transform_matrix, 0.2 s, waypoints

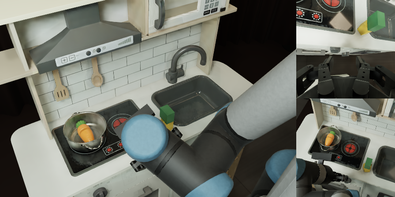R 267 121 66, 39 -37 -84, 1 -91 41, 46. Camera -111 376 671, 64 -37 -68, -50 -86 0
matrix: 0.922 0.008 0.388 0.267 0.165 -0.913 -0.373 0.121 0.351 0.408 -0.843 0.066; gripper: 0.046

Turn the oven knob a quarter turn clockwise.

matrix: 0.909 0.007 0.417 0.279 0.243 -0.822 -0.515 0.119 0.339 0.570 -0.749 0.005
